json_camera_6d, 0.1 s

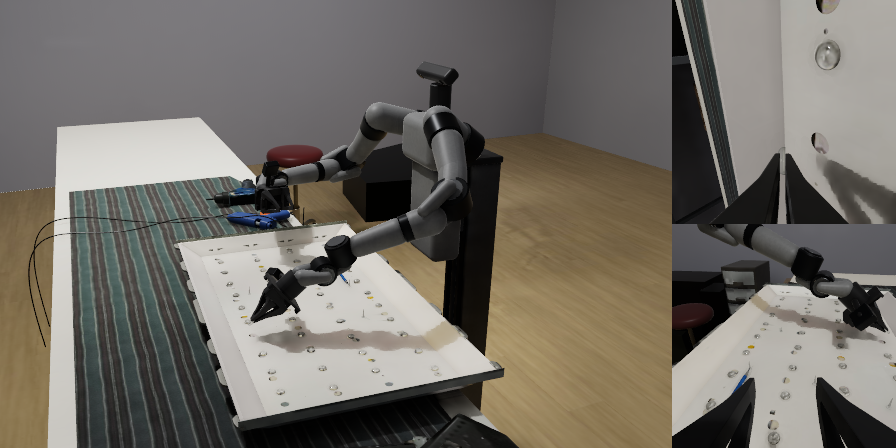R -144 -47 1929, 52 35 -78, -86 17 -49, 39. L -186 216 1586, -74 67 3, 62 66 44, 3. Camera 812, 0 -94 -34
{"right": {"position": [-0.144, -0.047, 1.929], "rotation": [0.038, -0.919, -0.393, -0.855, 0.173, -0.488], "gripper": 0.039}, "left": {"position": [-0.186, 0.216, 1.586], "rotation": [-0.273, -0.341, 0.900, 0.616, 0.657, 0.435], "gripper": 0.003}}

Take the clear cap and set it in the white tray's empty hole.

{"right": {"position": [-0.144, -0.047, 1.929], "rotation": [0.038, -0.919, -0.393, -0.856, 0.173, -0.488], "gripper": 0.040}, "left": {"position": [-0.186, 0.217, 1.584], "rotation": [-0.273, -0.339, 0.900, 0.614, 0.659, 0.434], "gripper": 0.000}}
